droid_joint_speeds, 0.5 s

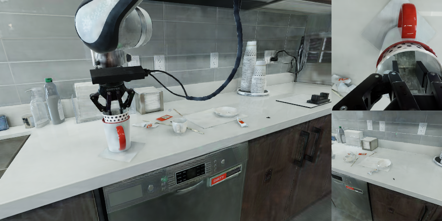R joints 24 24 8 -98 -11 128 35, 600 346 120, 13 -2 -99, -2 100 -2, 31. Camera 41 398 310, 88 -36 -31, -39 -92 -4

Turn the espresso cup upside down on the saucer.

[0.00, -0.01, 0.00, 0.00, 0.01, 0.00, 0.00, 0.48]
